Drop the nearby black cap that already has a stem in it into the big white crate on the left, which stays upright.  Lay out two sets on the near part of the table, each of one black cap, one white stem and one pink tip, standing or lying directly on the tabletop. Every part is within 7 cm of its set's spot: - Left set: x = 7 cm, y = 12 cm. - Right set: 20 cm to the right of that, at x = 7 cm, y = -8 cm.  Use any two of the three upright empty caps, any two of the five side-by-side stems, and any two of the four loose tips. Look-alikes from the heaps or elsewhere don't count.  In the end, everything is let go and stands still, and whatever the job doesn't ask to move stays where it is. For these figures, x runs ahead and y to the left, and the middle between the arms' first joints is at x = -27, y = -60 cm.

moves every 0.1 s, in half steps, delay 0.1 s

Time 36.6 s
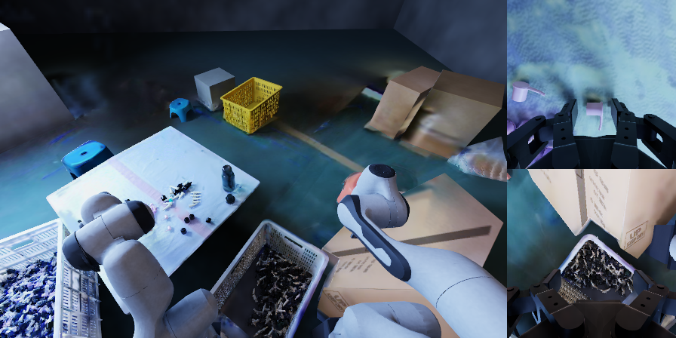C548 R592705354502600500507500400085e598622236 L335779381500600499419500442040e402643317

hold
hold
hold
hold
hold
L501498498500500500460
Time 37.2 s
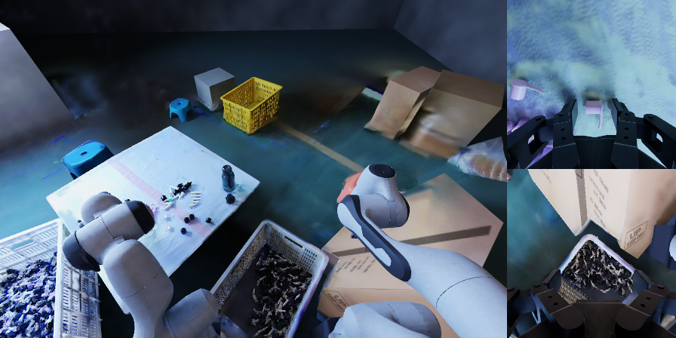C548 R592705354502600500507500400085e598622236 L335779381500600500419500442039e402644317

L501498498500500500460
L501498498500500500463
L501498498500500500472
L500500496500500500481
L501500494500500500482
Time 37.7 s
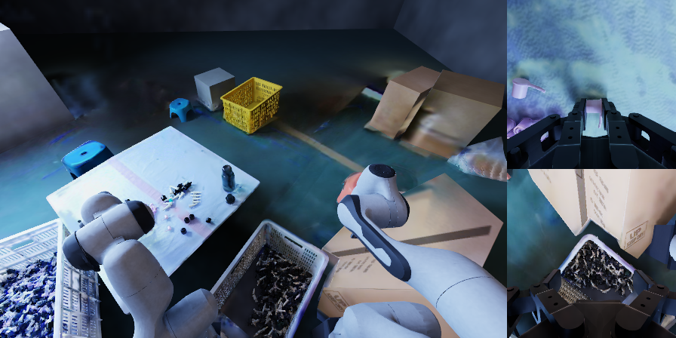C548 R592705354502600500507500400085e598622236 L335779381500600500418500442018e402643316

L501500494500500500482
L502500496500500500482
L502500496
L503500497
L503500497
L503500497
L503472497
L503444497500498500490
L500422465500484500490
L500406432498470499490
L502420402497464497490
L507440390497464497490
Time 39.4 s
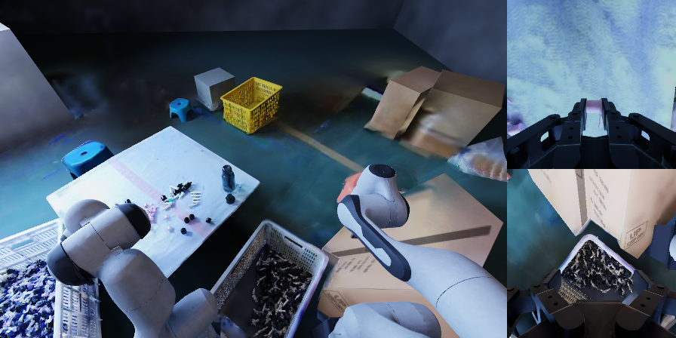C548 R592705354502600500507500400085e598622236 L331767356500600497439497421018e407632305

L507516431507468499490
L507522444506470501490
L507522459504476500490
L506522481504484500490
L503522497504488500490
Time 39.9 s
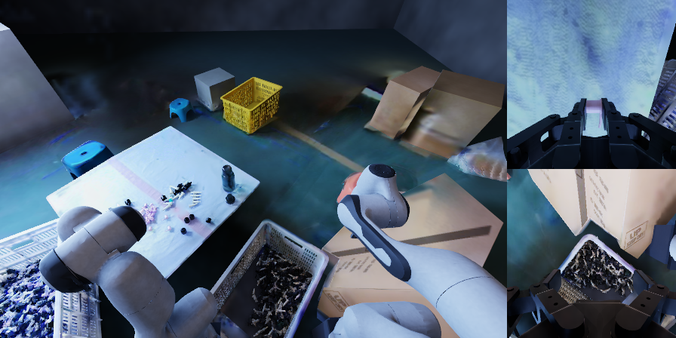C548 R592705354502600500507500400085e598622236 L332773343500600498452498412018e406631303

L500522504504492500490
L499524508504494500490
L498524510504494500490
L497524512504496500490
L499522513
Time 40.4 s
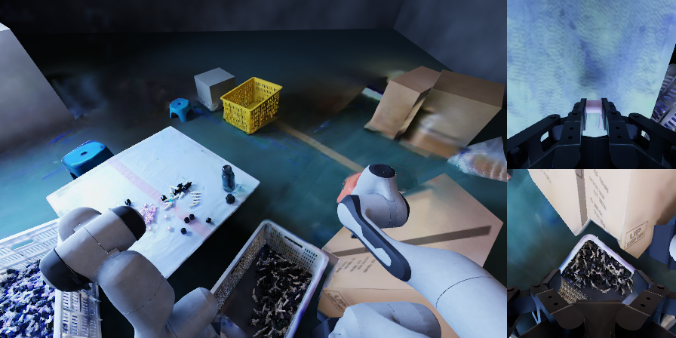C548 R592705354502600500507500400085e598622236 L332776342500600498454498411018e405632304

L498514514
L496510514
L496504514
L494502513
L500502511504496500525
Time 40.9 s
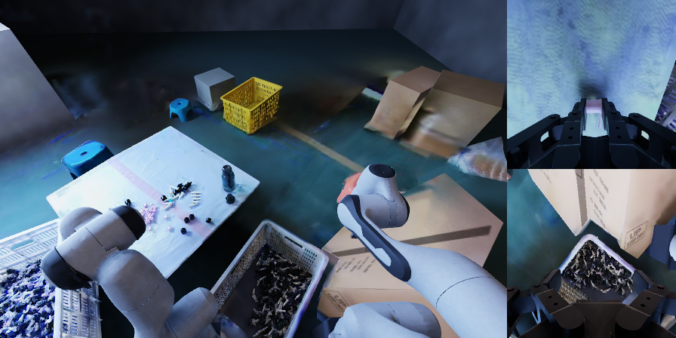C548 R592705354502600500507500400085e598622236 L333778342500600498454498411018e405633304

L502502510504496500525
L501502507503498499525
L502502505503498499516
L502502505503498499508
L502502505
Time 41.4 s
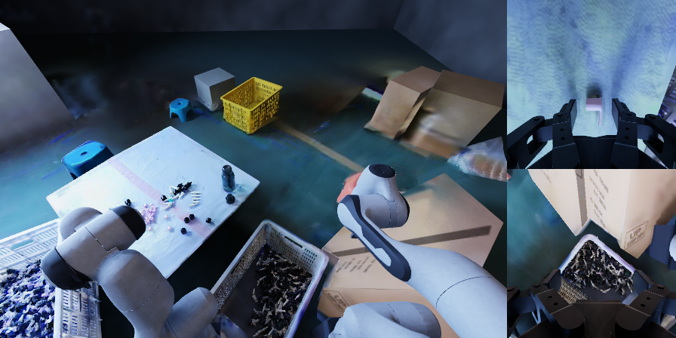C548 R592705354502600500507500400085e598622236 L333778343500600498454499411042e405633304

L502502505
L502502505
L502502505
hold
hold
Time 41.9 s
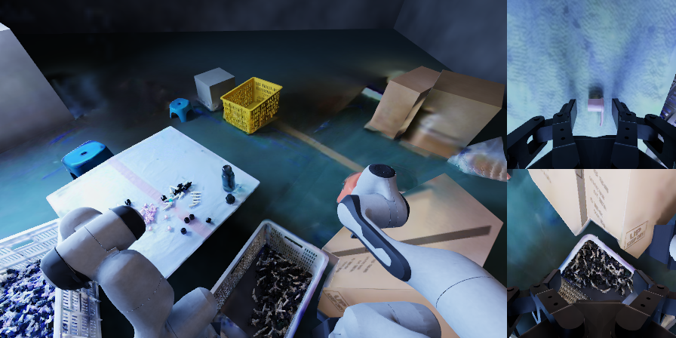C548 R592705354502600500507500400085e598622236 L333778343500600499455500410042e405632304

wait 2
L501470498
L501438498
L521424516500488500500
L543418530498474499500
L555430529496472498500
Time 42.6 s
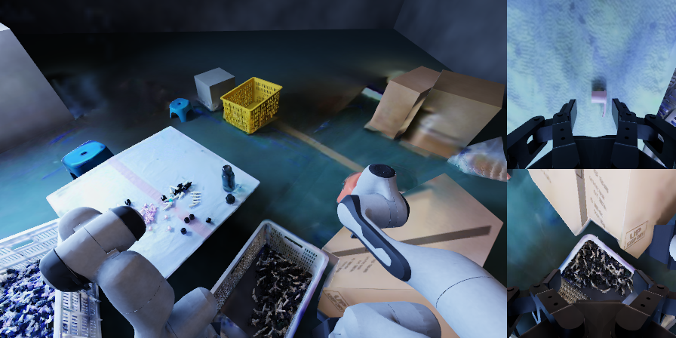C548 R592705354502600500507500400085e598622236 L334771347499600502461502408042e408630303

L573450539495468498500
L581468540493466497500
L574478535493466497500
L573484537493464497500
L573486539493462497500
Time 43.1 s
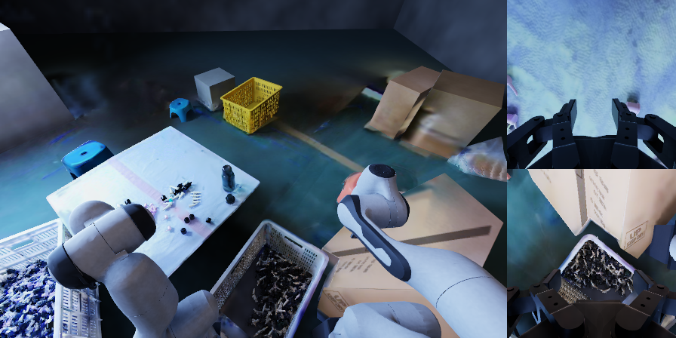C548 R592705354502600500507500400085e598622236 L345768357500600503479502402042e414627304

L565486535494464499500
L568486539494464499500
L570488544494462499500
L564488539494464499500
L566488543494464499500
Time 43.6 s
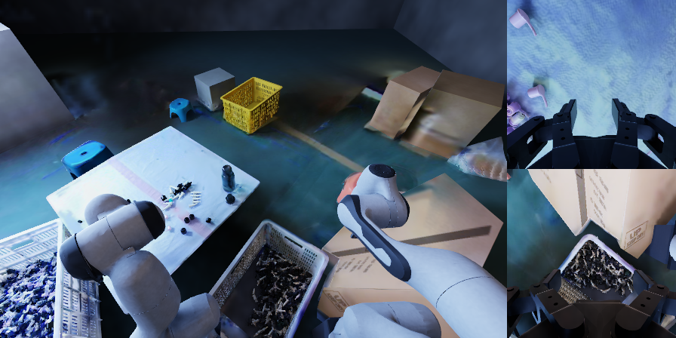C548 R592705354502600500507500400085e598622236 L357768368501600502501502400042e419627307

L567490545494462499500
L559490539494464499500
L561492545494462499500
L559494546494462499500
L552494545494464499500
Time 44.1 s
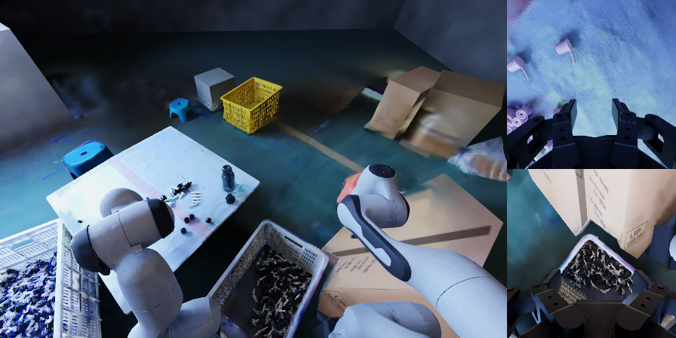C548 R592705354502600500507500400085e598622236 L370768378501600502524502403042e424627310

L536494533494474499500
L528496530494476499500
L522498525494478499500
L520498524494480499500
L521498522494482499500
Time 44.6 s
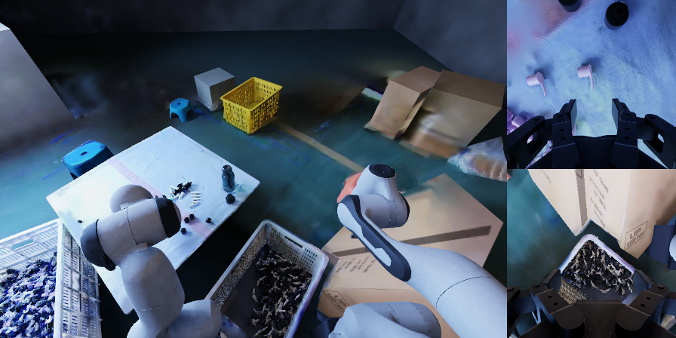C548 R592705354502600500507500400085e598622236 L376768384500600502535502406042e426628312

L518498519494484499500
L514498517494486499500
L513498515494486499500
L513498515494486499500
L513498515494488499500
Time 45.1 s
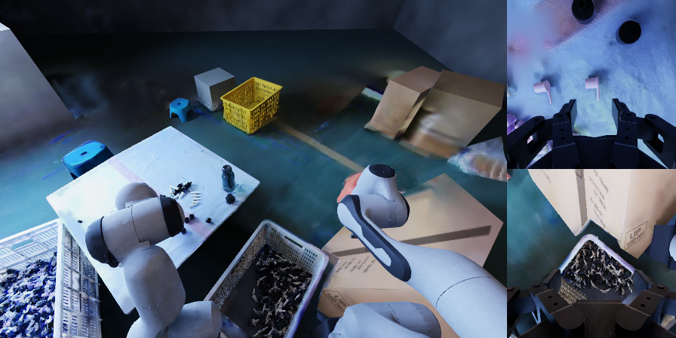C548 R592705354502600500507500400085e598622236 L379768387500600503542502409042e428628313

L510498511495490498500
L506498507495492498500
L503496503492494499500
L501496503492494499500
L501496503494496499500
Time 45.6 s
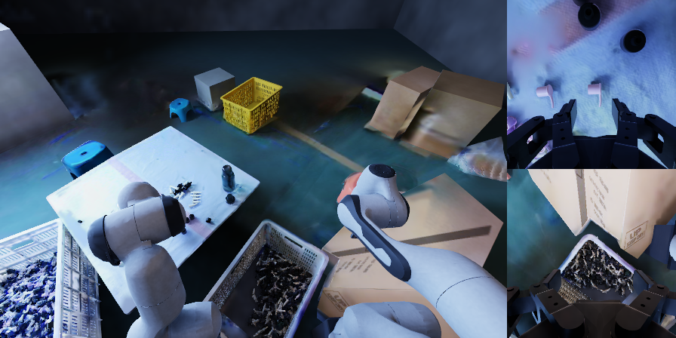C548 R592705354502600500507500400085e598622236 L381768388500600502544502410042e428629314

L499496502494496499500
L499496502494498499500
hold
hold
hold
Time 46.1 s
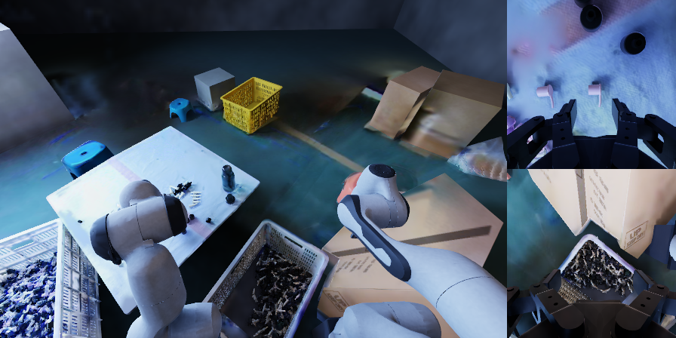C548 R592705354502600500507500400085e598622236 L381768389501600500546499411042e429629315

L499502497
L499500497
L499500497
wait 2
L508514501502498501500
L515526505
L519532506502496501500
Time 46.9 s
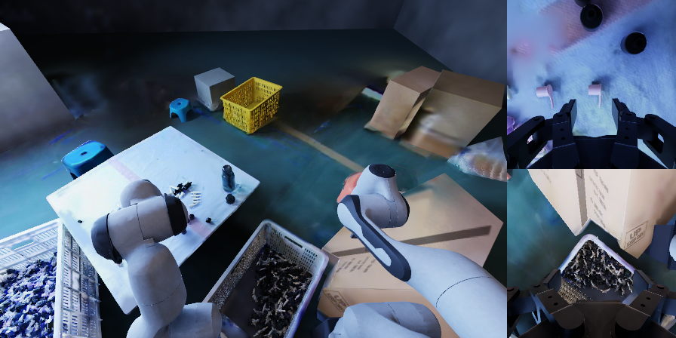C548 R592705354502600500507500400085e598622236 L381769388501600499546499411042e429630316

L518536508
L513536510
L508532512
L504528511506498501500
L503526512506498501500
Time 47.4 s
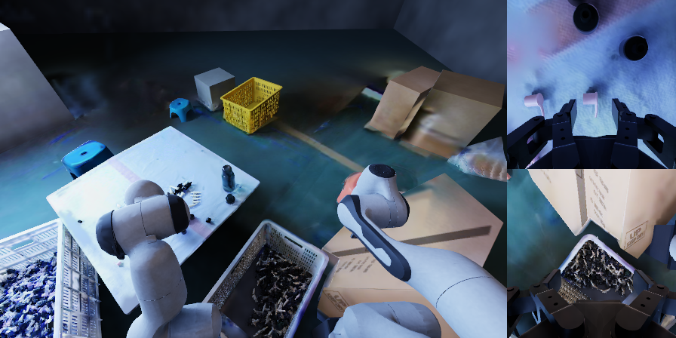C548 R592705354502600500507500400085e598622236 L383774387500600497546497411042e429632319

L502524514506498501500
L502526514507498499500
L502522514507496499500
L502516514507496499500
L502510514509496500500
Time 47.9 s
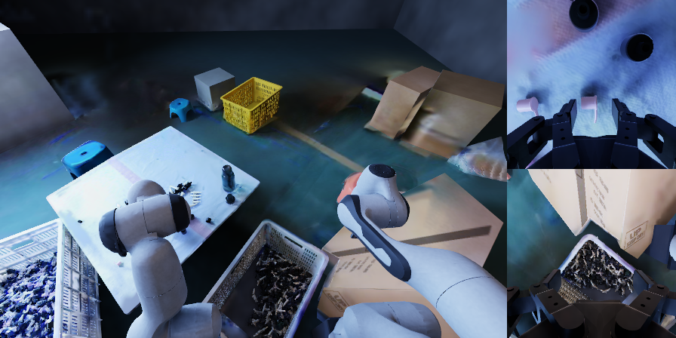C548 R592705354502600500507500400085e598622236 L383777387500600496546496411042e429633321

L502506516509498500500
L504504515509498500500
L505504513507498499500
L504504511505498498500
L500504504
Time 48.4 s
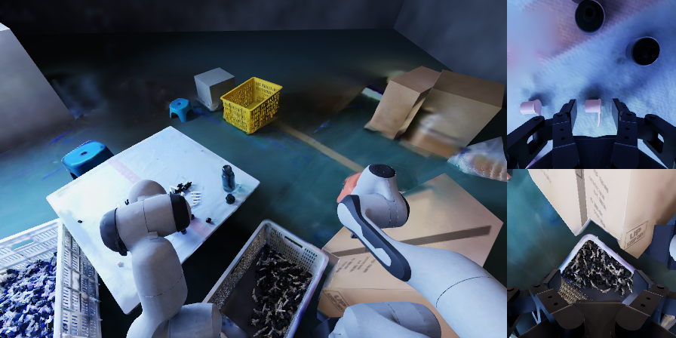C548 R592705354502600500507500400085e598622236 L384778389500600498547499412042e429634321

hold
hold
hold
hold
hold
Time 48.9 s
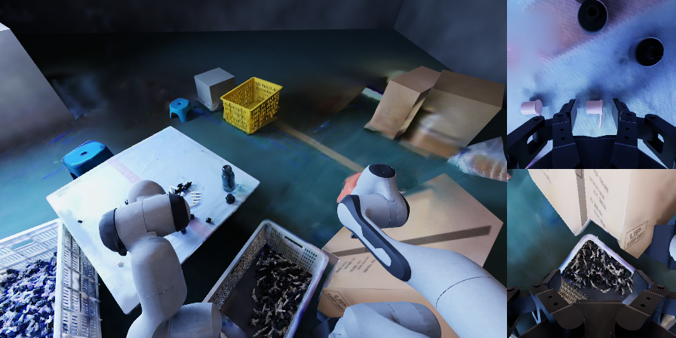C548 R592705354502600500507500400085e598622236 L383778389500600499548499412042e428634321

hold
hold
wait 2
L501498498500500500460
L501500498500500500460
L501500498500500500461
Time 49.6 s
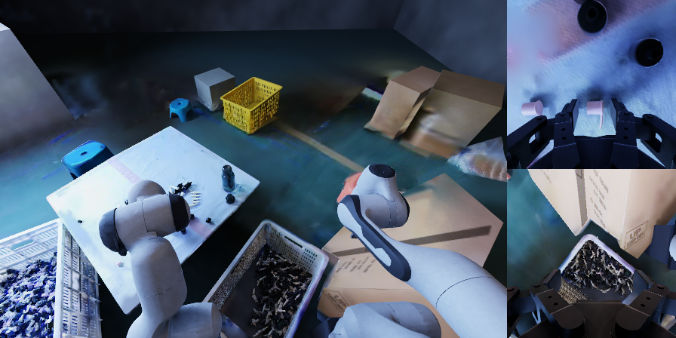C548 R592705354502600500507500400085e598622236 L383778389500600499547499412025e428634321

L501500498500500500470
L501500498500500500479
L501500498500500500482
L501500498500500500482
L501500498500500500482
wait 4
L502468496
L502436496
L500424470
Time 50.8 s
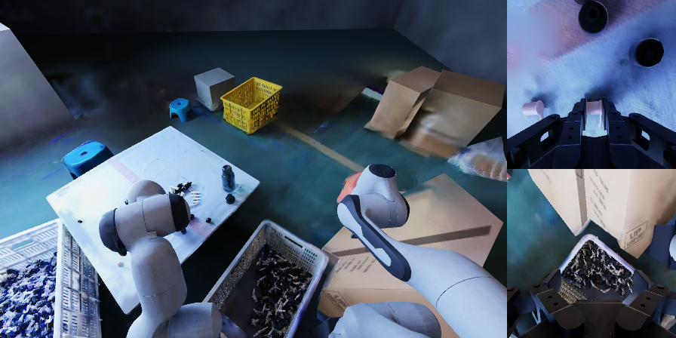C548 R592705354502600500507500400085e598622236 L383776390500600501547501412018e429632318

L503420438
L506426408
L508444388496504500490
L512460379496504500490
L513472377496504500490
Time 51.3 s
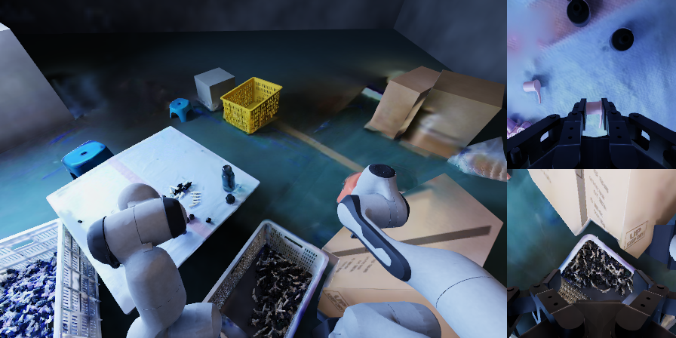C548 R592705354502600500507500400085e598622236 L382767377501600500548500412018e430625309

L513478407
L508484412
L507486411
L505490399
L502490418
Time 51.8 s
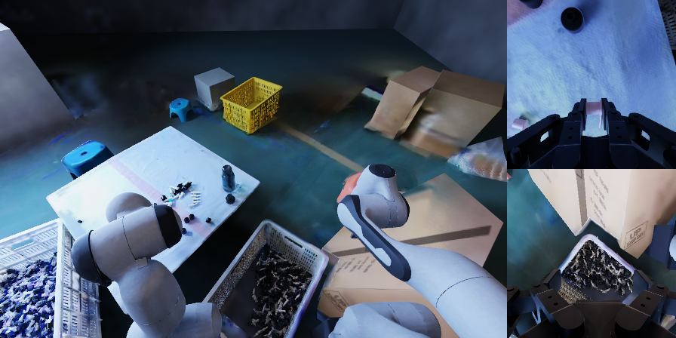C548 R592705354502600500507500400085e598622236 L383767361501600499548499412018e430621300

L502502418501504503490
L501510424
L502518426
L501518433
L501520454
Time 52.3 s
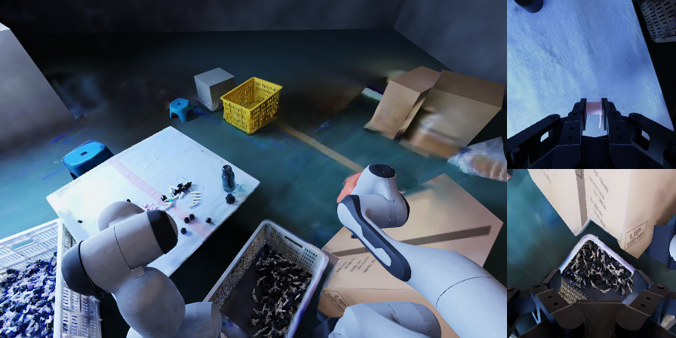C548 R592705354502600500507500400085e598622236 L384771350501600499547499412018e430619296

L500520476
L498522490
L499524497
L498528499
L498528499
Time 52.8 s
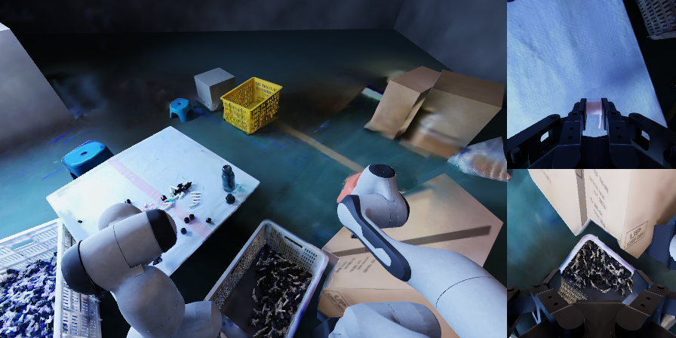C548 R592705354502600500507500400085e598622236 L384774346501600500546500411018e429620298

L496528498
L496520500
L495514502
L494506504
L493504506
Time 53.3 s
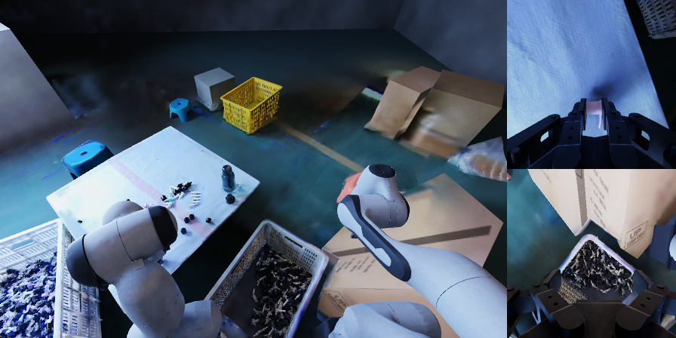C548 R592705354502600500507500400085e598622236 L384777346500600499546499411018e428621301

L493502506
L497502503500502500525
L498502499500502500525
L500504500500502500525
L500502500500500500516
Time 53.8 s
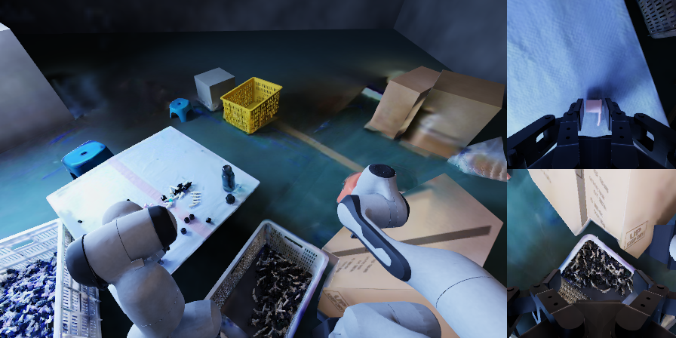C548 R592705354502600500507500400085e598622236 L384777346500600500546500411035e428621301

L500502500500500500507
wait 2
L501472498
L502444496
L514430522
L531424544
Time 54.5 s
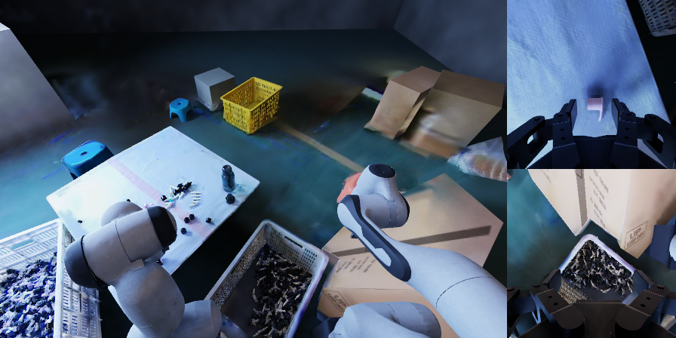C548 R592705354502600500507500400085e598622236 L383774346499600500545500411042e429620299

L544430554
L549450568497500497506
L549470572496500498506
L547484576495500498506
L547496582495500498500
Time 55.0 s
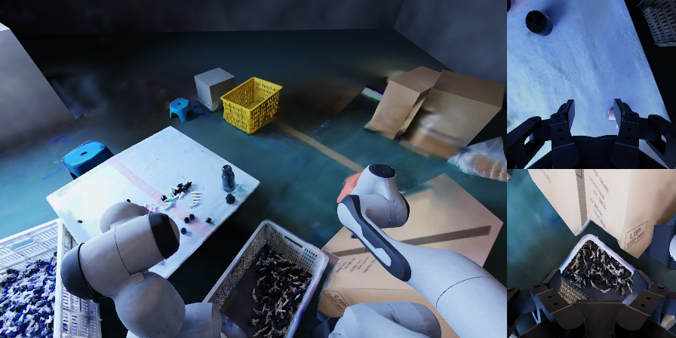C548 R592705354502600500507500400085e598622236 L391766361500600503543503410048e432619296

L543504585494498499500
L539508581494498499500
L530510561492496499500
L525510553493496497500
L520506544493496497500
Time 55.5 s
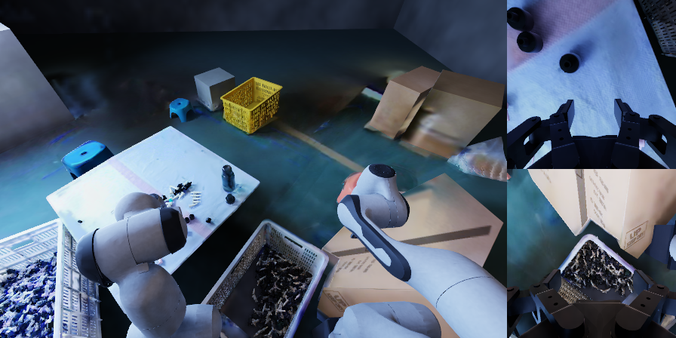C548 R592705354502600500507500400085e598622236 L397767374500600502542502409048e434621302

L519504541495496498500
L519502537494496499500
L519502530494496499500
L517500525495496498500
L514500522495496498500
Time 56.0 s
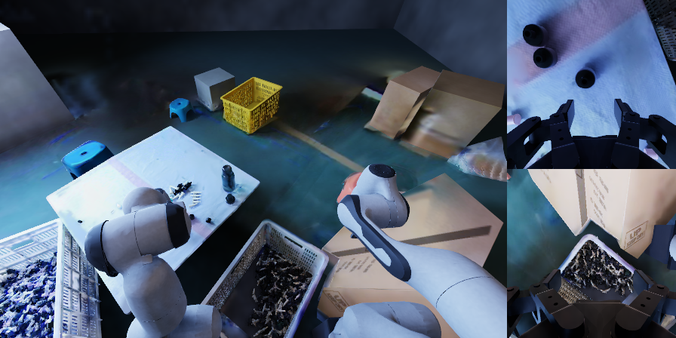C548 R592705354502600500507500400085e598622236 L399767380500600502542502409048e435623306

L513498519495494498500
L513498519494494499500
L514498517494496499500
L514498513494496499500
L510498507495496498500
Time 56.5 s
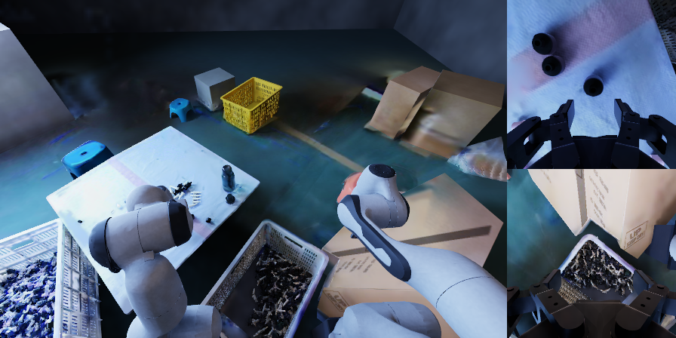C548 R592705354502600500507500400085e598622236 L400768383500600502542502409048e435624308

L508498501495496498500
L506496501495496498500
L505496498495496498500
L504496500495496498500
L504496500496496500500
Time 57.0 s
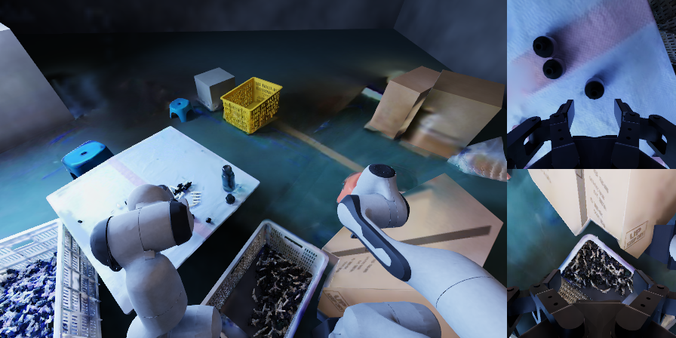C548 R592705354502600500507500400085e598622236 L401768383500600501543501410048e435624308

L504496502
hold
hold
L493500495
L493500495
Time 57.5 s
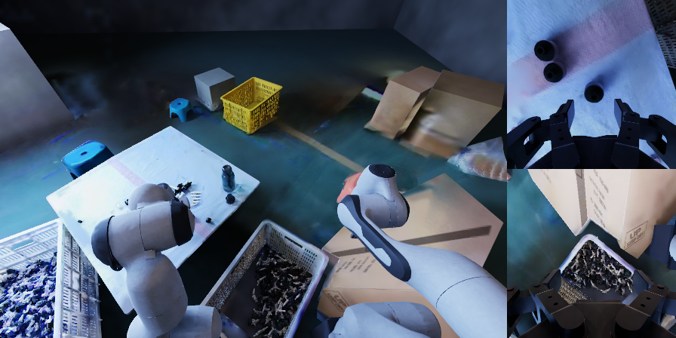C548 R592705354502600500507500400085e598622236 L402767384501600500544500410048e436624308

L495500496
hold
hold
hold
hold
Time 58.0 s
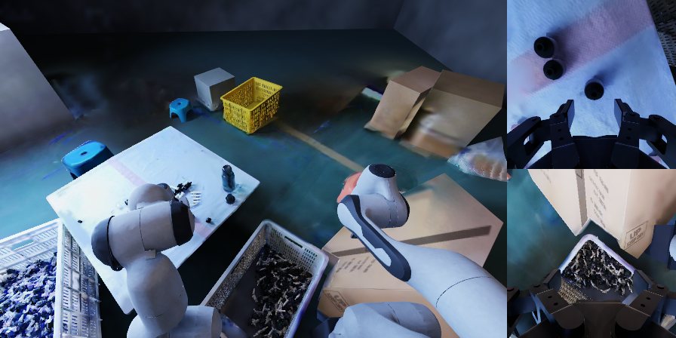C548 R592705354502600500507500400085e598622236 L401767384500600500544500410048e436624309

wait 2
L509510504
L518520508
L518532508
L513538510
L506538511
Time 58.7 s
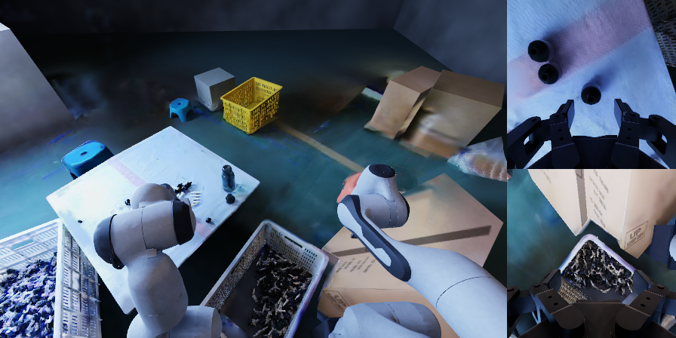C548 R592705354502600500507500400085e598622236 L403770383500600498543498410048e436625310

L502534514
L501528518505498498500
L500526520505498498500
L502524521508498497500
L500524520508498497500
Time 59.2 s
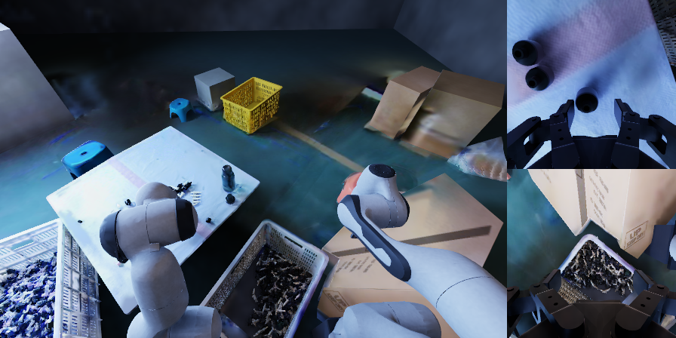C548 R592705354502600500507500400085e598622236 L404775382499600496543497410048e436627314

L501520518508498497500
L499514517508500497500
L496508518508500497500
L496504518508500497500
L496504518508500497500
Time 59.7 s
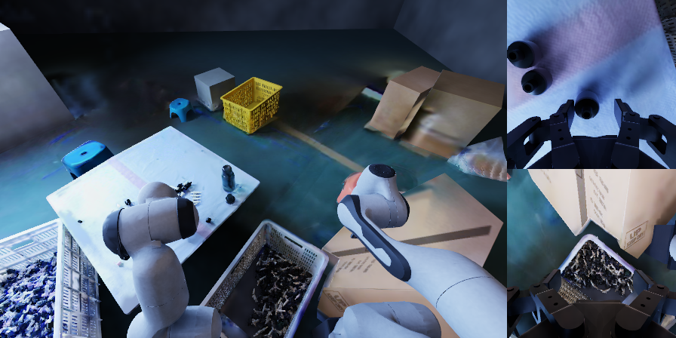C548 R592705354502600500507500400085e598622236 L404777383499600497544498410048e436628316

L497504516508500497500
L499504513
L499504508
L500502504
hold
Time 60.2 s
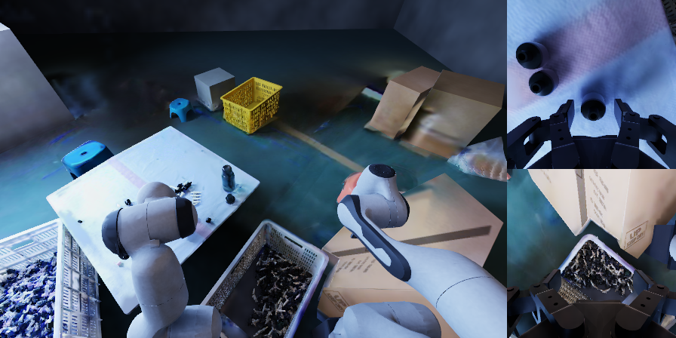C548 R592705354502600500507500400085e598622236 L403778384501600500544500410048e435629316

hold
hold
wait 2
L500498500500500500460
L500498500500500500460
L500498500500500500460
